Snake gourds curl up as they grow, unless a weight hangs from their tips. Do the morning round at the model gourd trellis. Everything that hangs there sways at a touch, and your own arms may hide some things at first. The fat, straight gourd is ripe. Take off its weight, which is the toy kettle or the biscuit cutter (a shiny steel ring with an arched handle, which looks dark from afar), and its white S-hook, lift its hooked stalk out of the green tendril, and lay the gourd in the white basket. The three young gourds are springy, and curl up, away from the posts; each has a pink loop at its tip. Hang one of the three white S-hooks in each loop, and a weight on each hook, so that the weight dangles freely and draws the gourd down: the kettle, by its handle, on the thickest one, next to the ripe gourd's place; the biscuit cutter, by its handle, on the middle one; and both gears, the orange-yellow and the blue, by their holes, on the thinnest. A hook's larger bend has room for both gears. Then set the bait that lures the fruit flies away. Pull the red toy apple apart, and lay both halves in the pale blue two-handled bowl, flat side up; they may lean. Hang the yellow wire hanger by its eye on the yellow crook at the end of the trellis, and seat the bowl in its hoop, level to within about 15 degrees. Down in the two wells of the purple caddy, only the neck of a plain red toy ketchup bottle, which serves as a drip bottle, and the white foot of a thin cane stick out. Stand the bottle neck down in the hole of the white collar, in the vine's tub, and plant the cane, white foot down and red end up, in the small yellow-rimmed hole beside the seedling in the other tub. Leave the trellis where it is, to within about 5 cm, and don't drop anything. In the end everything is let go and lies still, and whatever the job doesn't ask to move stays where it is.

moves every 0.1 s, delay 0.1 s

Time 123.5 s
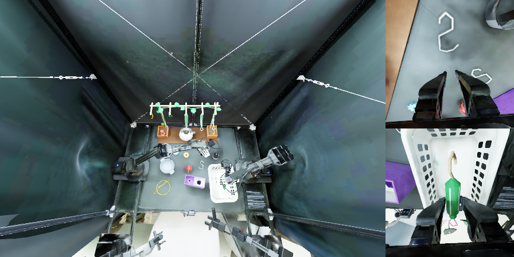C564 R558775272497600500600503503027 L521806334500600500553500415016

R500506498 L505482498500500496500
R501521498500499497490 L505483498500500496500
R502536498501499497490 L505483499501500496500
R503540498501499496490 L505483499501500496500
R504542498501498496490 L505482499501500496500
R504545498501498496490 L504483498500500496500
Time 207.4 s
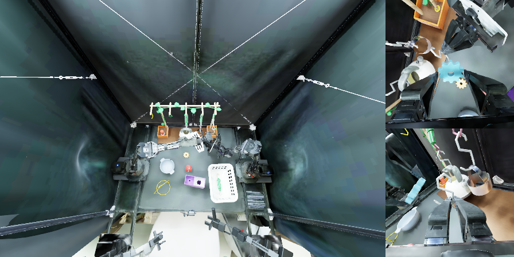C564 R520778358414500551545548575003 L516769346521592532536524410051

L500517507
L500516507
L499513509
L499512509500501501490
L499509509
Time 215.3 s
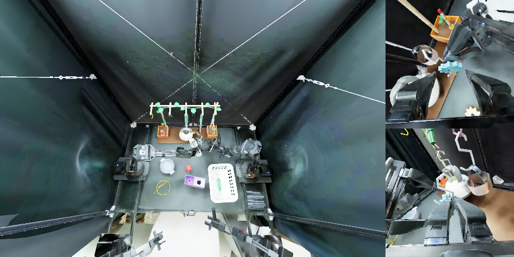C564 R520778358414500551545548575003 L518781351540566564542548423059

L486483476497502501500
L483491477495502503500
L479505484490502508500
L476516488487503511500
L475524490484503513500
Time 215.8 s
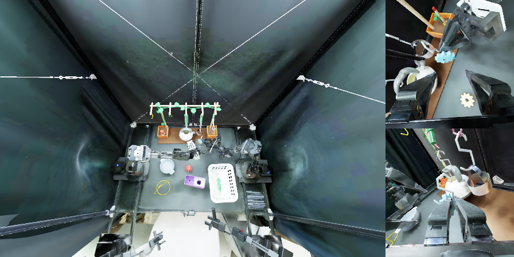C564 R520778358414500551545548575003 L513777342539572557537544418059

L473527494483502513500
L473528493482502514500
L473529492481503514500
L476527491481503513500
L479525491482503512500
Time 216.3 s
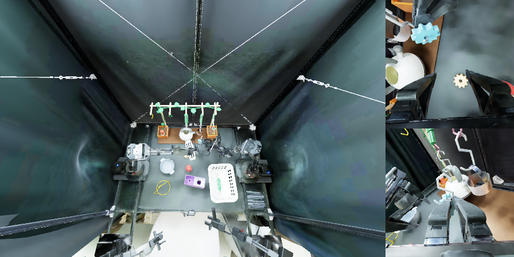C564 R520778358414500551545548575003 L503787337526590534524528407059

L479528491482503513500
L480528492483503512500
L485523494487501509500
L487520495490501508500
L489517495491502507500
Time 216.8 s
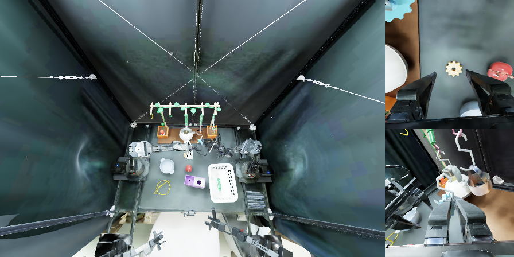C564 R520778358414500551545548575003 L495796333511599511516510402059

L489517496491502507500
L490515497492501506500
L492513499494500505500
L493512498495500505500
L493512499496500504500
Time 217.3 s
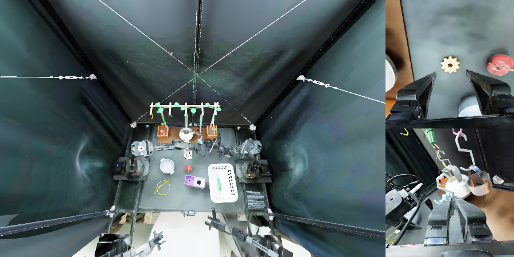C564 R520778358414500551545548575003 L491800332504600502513502401059

L492511499497500503500
L492511500498500503500
L493510499498500503500
L494509500498500503500
L494509500498500503500
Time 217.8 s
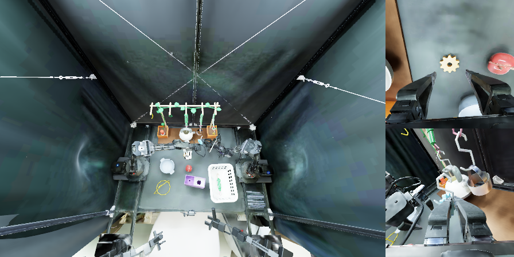C564 R520778358414500551545548575003 L491802332502600501513501401059

L493509500498500503500
L495507500
L494508500
L495508500
L494508500
L495508500
L496507500
L495508500
L495508500
L496507499
L496507500
L495507500
L496505500
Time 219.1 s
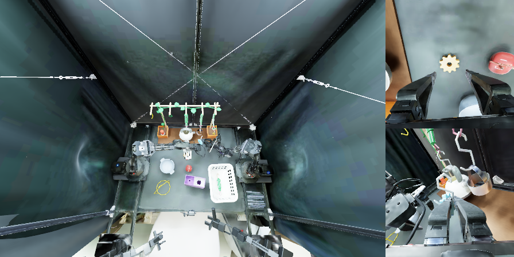C564 R520778358414500551545548575003 L490802332501600500513500401059

L496505500
L496505500
L496506500
L496505500
L496506500
L496505500
L496505500
L496505500
L496505500
L494512500
L491520500499499502500
L491524500
L492524500
L494516501
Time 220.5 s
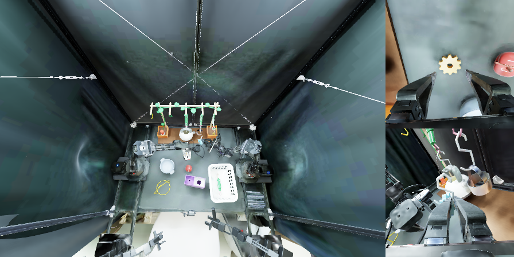C564 R520778358414500551545548575003 L488809331500600500513500401059

L496514500
L497514499499500502500
L497512499
L497511499
L498510500
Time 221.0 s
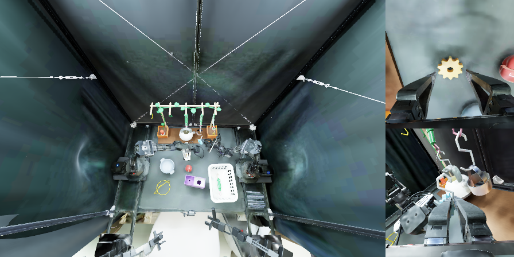C564 R520778358414500551545548575003 L488813332499600499513500401059

L498511500
L500506500500500500500
L503501500500500499500
L502500500
hold
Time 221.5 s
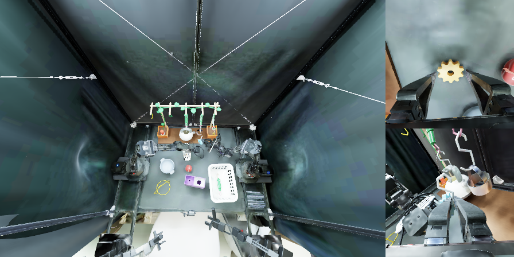C564 R520778358414500551545548575003 L488814332500600500513500401059

hold
hold
hold
hold
L501500500500500500478
L501500500500500500478
L500500500500500500488
L500500500500500500488
L500500500500500500488
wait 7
L504485500
L507471500501500498490
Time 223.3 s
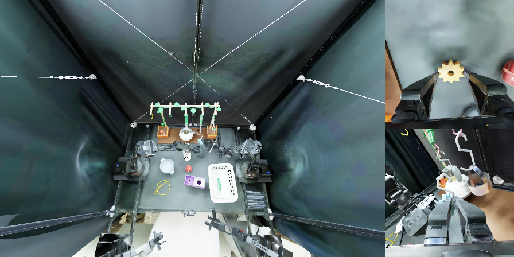C564 R520778358414500551545548575003 L489813332500600499513499401051

L514458499504498496490
L521448498507496493490
L526442498509495491490
L529439498511494490490
L529439504512494489490
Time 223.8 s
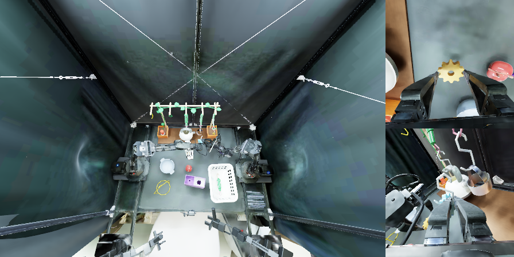C564 R520778358414500551545548575003 L496798333506600507520506402051

L528439510512494489490
L528441518512494490490
L529443524512495490490
L531450527511496491490
L533459530510496493490
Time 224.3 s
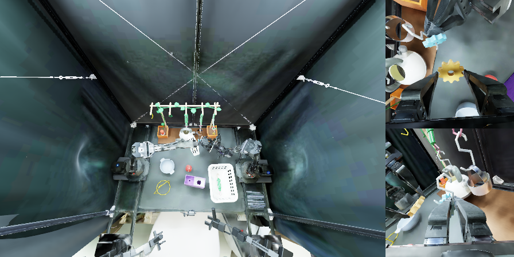C564 R520778358414500551545548575003 L510773341520594526530520407051

L520478519507497497490
L506493510503498500490
L500500504
L499499503
L499497503
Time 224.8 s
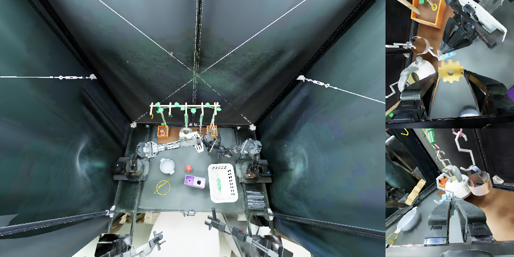C564 R520778358414500551545548575003 L515768345521593531532524408051

L499498503
L500498502
L499498502
L500497502
L500498502
L500497502
L500497502
L500497502
L500498502
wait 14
L500506502
L499511505500500501490
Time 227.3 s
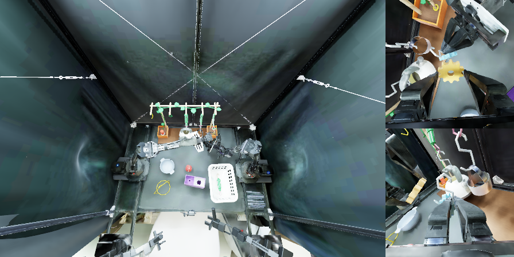C564 R520778358414500551545548575003 L515768346521592532533524409051

L498516505499499502490
L497517505499499503490
L497517503499500503490
L499515501
L499515502
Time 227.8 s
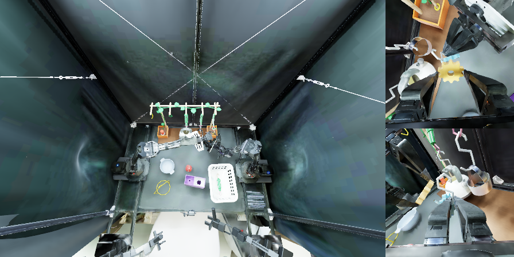C564 R520778358414500551545548575003 L516771348521592532534524409051

L499513500
L499509500
L500505499
L500505498
L500504498
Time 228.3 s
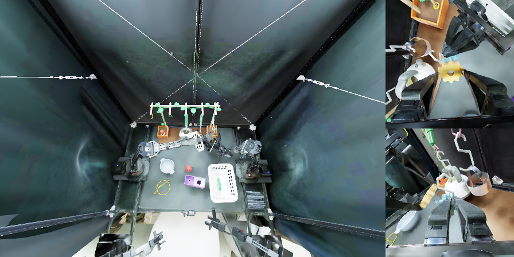C564 R520778358414500552545548575003 L516773349520593532534524409051

L500503499
L500503498
L500502498
L500503498
L500503498
L500503498
L500503498
L500503498
L500502498
L500503498
L499502499
hold
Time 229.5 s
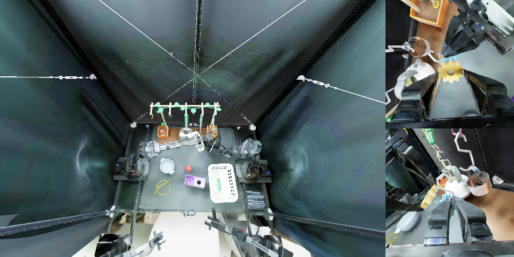C564 R520778358414500552545548575003 L516774349519593532534524409051

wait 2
L499504499501501499490
L499507499503501498490
L500507499505501497490
L500502499507500495490
L500501499511500493490
L500503499514500491490
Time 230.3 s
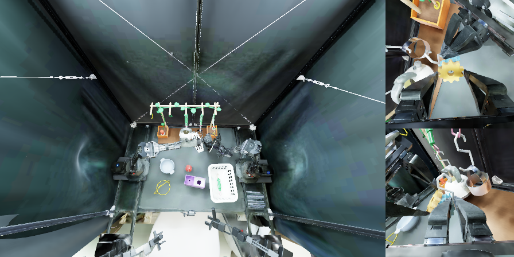C564 R520778358415500552546548575003 L516778350523589539535530411051

L499504499516501490490
L499505500517501490490
L500505500518501490490
L500507500518502491490
L500504500512502494490
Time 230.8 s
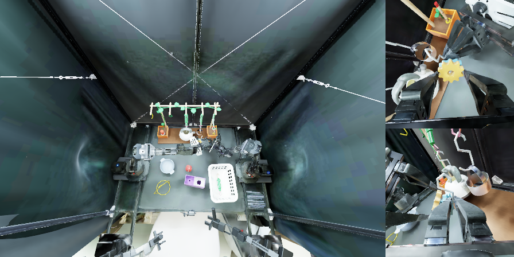C564 R520779358414500552546548575003 L517779350536573558541543420051

L500501500505501498490
hold
L498501500
hold
hold
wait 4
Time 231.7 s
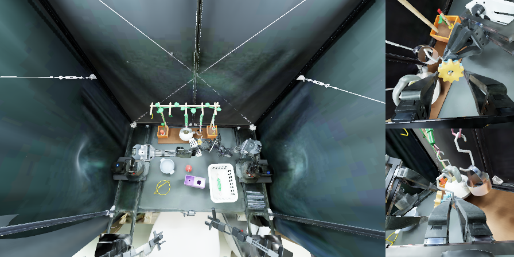C564 R520778358414500552545548575003 L517779350539568562542547422051

hold
hold
hold
hold
L499500500500500500514
L500499500500500500510
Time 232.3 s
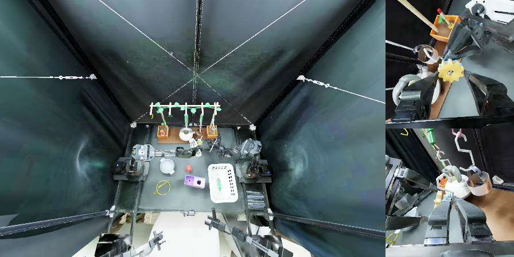C564 R520778358414500551545548575003 L517780350539568563541548423052

L500499500500500500507
L501498500
L502497500
L502497500
L496493493
L491488486
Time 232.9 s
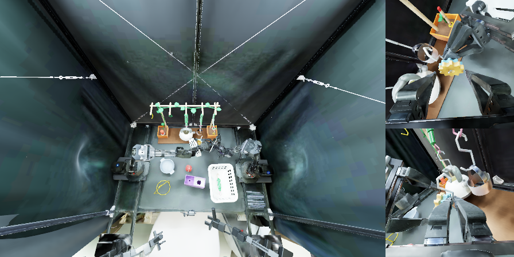C564 R520778358414500551545548575003 L516780350538568563541548423059

L490481481
L492477477
R511489500504496497498 L496483484
R521478498508492494498 L499490491
R519480500507494495498 L500495498
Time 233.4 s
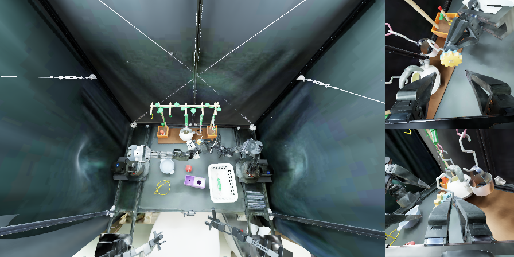C564 R522775357412500547542544579003 L512775344538568563542548423059

R518479499507494494498 L501496498
R516474495509491493498 L502495499
R513479497507494495498 L502495499
R513478501507496496498 L503494500
R511472498508495496498 L504491501
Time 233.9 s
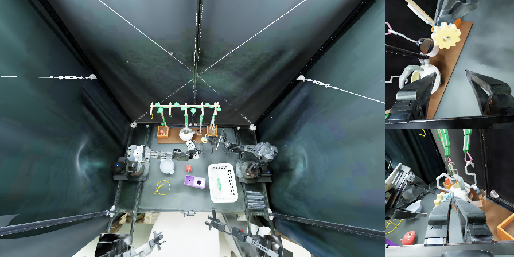C564 R528765356408501539537532587003 L512775344538568563541548423059

R510475501507496497498 L504491501
R512475503507498497498 L504491500
R511473502507498498498 L505492500
R511474503507498498498 L505492499
R509477504506499498498 L505492499
